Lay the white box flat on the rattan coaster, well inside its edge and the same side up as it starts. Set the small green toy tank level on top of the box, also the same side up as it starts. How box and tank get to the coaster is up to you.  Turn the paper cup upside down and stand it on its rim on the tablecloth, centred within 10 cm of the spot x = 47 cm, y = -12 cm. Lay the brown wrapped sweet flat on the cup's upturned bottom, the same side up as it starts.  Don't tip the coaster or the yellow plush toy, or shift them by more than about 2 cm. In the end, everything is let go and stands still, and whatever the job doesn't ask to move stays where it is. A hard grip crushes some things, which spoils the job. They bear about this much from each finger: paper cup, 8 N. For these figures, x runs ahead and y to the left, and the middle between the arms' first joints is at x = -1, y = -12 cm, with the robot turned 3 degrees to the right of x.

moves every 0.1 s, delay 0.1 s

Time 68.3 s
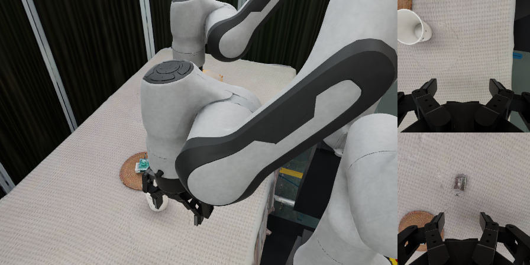C541 R497634431501600500600499501058e598510435 L489633332500600499590500456085e587507311

R526491521
R526491521
R526491521 L498503511494502504500
R526492521 L495507523489503507500
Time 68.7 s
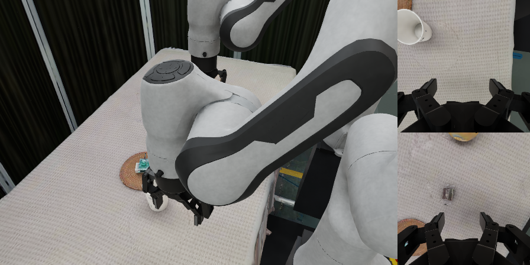C541 R507631440501600500600499501058e608507433 L489633332498600497589500455085e586506313

R526491520 L494510533485504510500
R526491521 L493511531485504509500
R526491521 L491509528485503510500
R526492521 L491509529485504510500
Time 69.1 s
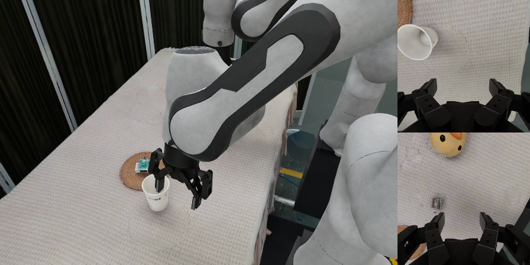C541 R516627448501600500600499501058e617506430 L487636345486597479586502450085e581506319

R526492520 L491509531484504511500
R526491521 L492509530484503510500
R526491521 L491508531485504510500
R526491520 L491509531485504510500
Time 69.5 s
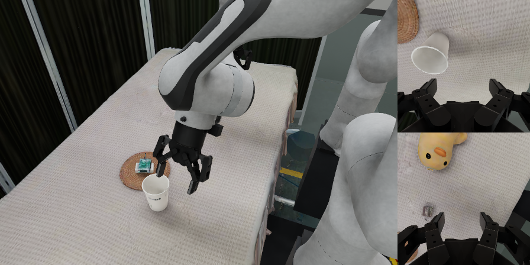C541 R527624457501600500600499501058e627505427 L485640358470586459583502444085e570506328

R515495511 L494506518491502507500
R513496510 L495505517493502506500
R514496511 L494503515492503505500
R518495514 L495505522491503506500
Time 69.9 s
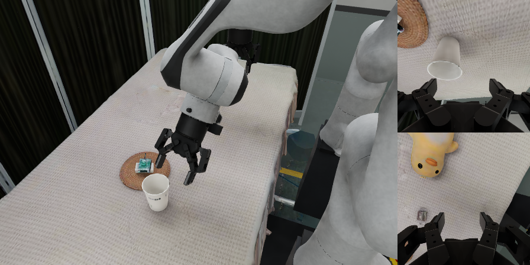C541 R534621463501600500600499501058e633506425 L482642366460576449580502440085e559508334

R510496508 L498505516495501504500
R507499504 L496502507496501504500
R507498506 L496501507496501503500
R509497507 L498503512495501503500
